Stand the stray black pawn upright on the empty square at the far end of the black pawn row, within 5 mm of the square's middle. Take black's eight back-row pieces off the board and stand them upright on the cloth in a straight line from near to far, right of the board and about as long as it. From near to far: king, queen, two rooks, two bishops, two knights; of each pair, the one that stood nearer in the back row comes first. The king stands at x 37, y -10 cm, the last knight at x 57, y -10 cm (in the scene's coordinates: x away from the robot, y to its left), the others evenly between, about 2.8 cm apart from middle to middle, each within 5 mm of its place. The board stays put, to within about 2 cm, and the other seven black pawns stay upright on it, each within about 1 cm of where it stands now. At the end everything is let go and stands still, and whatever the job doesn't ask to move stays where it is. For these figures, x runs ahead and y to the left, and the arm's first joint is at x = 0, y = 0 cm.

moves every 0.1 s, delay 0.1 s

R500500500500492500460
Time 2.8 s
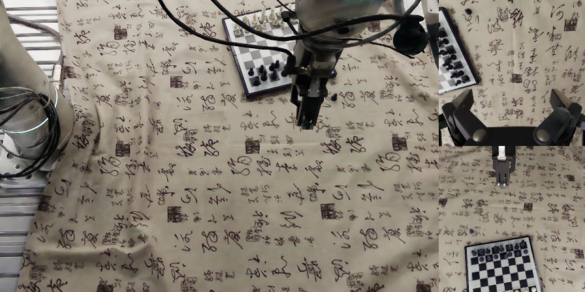C568 R531665337499600499503501600093e425514333

R501499500500484500460
R501499500500490500460
R500499500500498500460
R500499500500500500460
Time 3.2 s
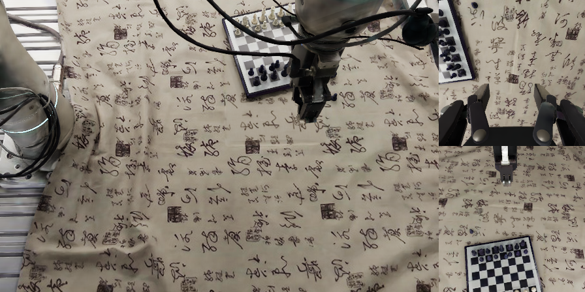C568 R531665337499600499489501599055e425514333

R501500500500500500464
R501500500500500500479
R500499500
hold
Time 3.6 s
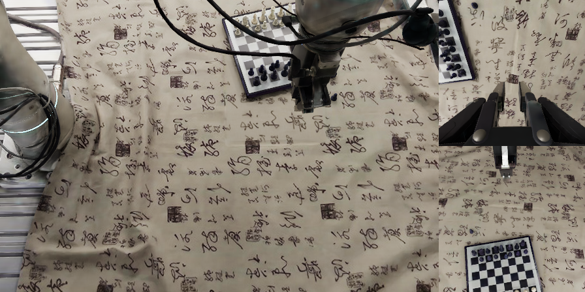C568 R531665337499600499489501599017e425514333

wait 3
R508505505e510502501
R528520517500497500500e536508505
R549541534501493500500e567518511
R559562548501491500500e588530517
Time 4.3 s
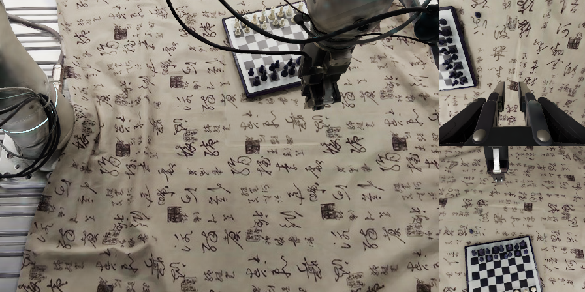C568 R538669341500600499487501599017e433517335

R556574553501491501500e590540522
R541573550501492502500e578542523
R524554535500495501500e552532518
R509528516e524516510
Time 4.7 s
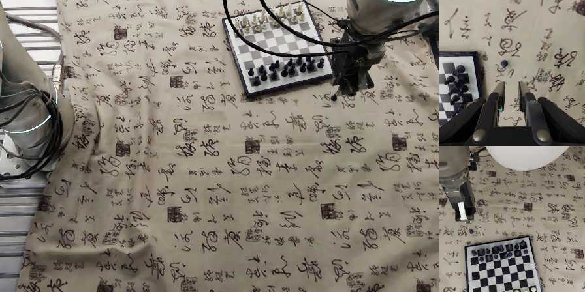C568 R558692359501600500476500597017e461528342

R502509505
R502501501
hold
hold
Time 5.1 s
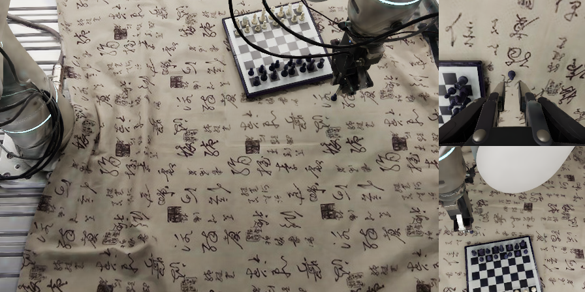C568 R559697362500600500475500597017e466532344

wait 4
R500505500
R499510500
R497513499
R496514498
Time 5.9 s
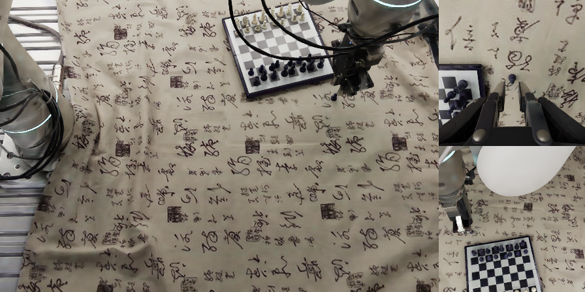C568 R560698362501600500475500597017e467532344

R497514498
R497513499
R497510499
R497507499
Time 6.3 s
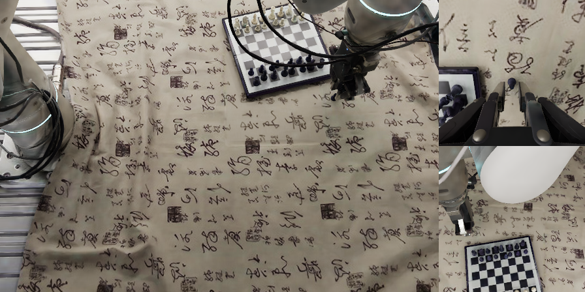C568 R560703362501600500475500597017e470534345

R498505499
R498503499
R498502499500500501483
R498501500500500501483
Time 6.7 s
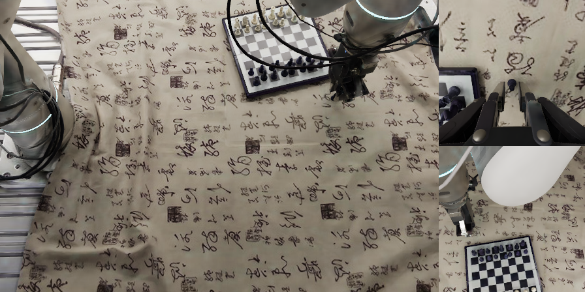C568 R559704362501600500475500597017e471535345

R499500500500500500483
R499499500500500500495
R499499500500500500495
R499498500500500500495
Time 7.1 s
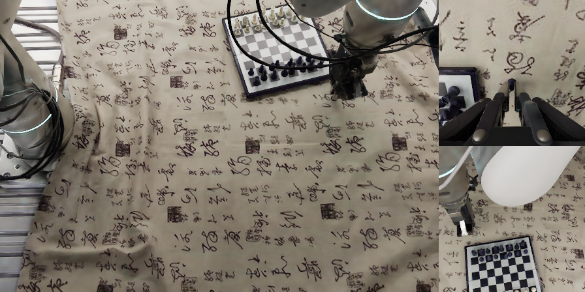C568 R559704362501600500475500597005e471535345

R501496500
R503495500
R504491500
R505486501
R504483505
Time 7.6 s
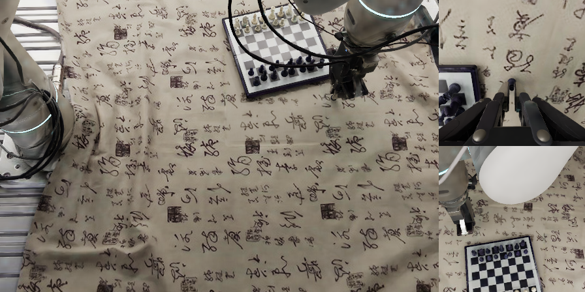C568 R559703362500600500475500597005e470534345

R504481508
R501480516
R499479523
R499486518
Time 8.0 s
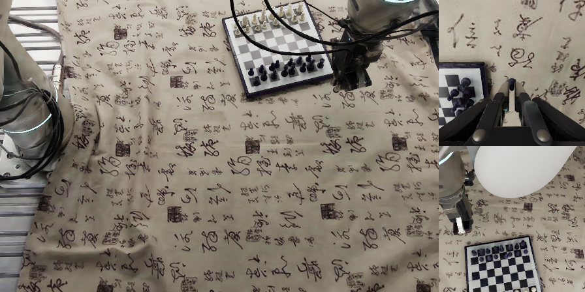C568 R559696365500600500476500597005e467532345

R501493510
R501498502
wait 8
R494499520e498499508
R482496556e492496521
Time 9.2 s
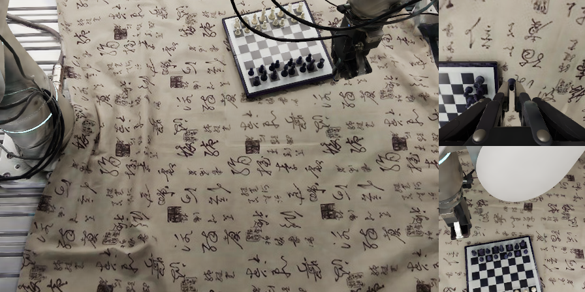C568 R559694369501600500476500597005e464530346

R476495569e490496526
R482498545500496501494e493497516
R492500512
R499501497
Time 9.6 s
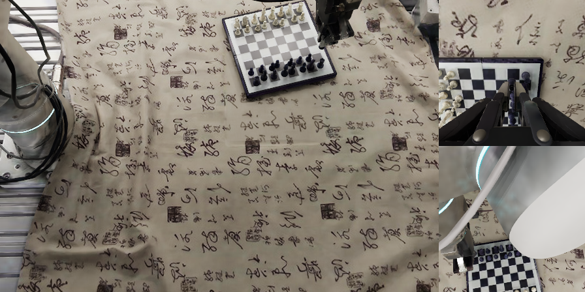C568 R552692388500600500475500597005e462529353

R501501498
hold
hold
R499501498
R499501498
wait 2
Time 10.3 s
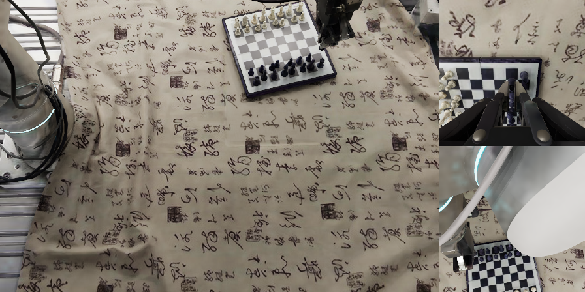C568 R552692387500600500475500597005e462529353

hold
R499506500
R499510500
R498513499
R498513500
R499513501
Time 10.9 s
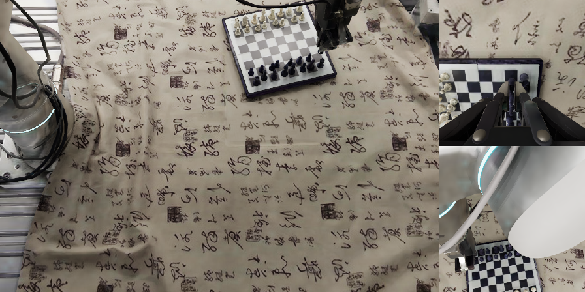C568 R552695387500600500475500597005e464531353

R499513501
R499509501
R499506501
R500503502
